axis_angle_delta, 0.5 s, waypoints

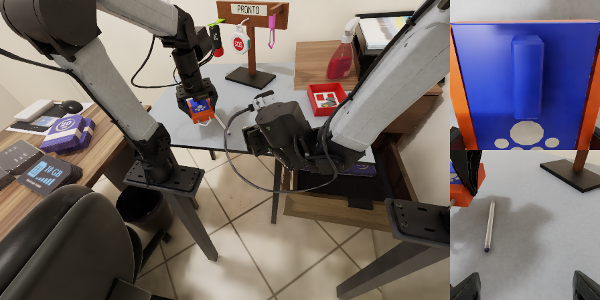R 164 86 76, 77 55 -33, 60 -80 5, 68. L 226 274 62, 4 -1 -100, 51 -86 3, 70. Camera -241 4 438, 62 29 -73, 28 -95 -14

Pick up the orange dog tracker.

right position: 0.2 -0.1 0.8; rotation: 0.69 -0.27 -0.67 1.2; gripper: 6.8
left position: 1.2 -6.3 0.7; rotation: 0.00 -0.55 0.84 6.7; gripper: 5.9
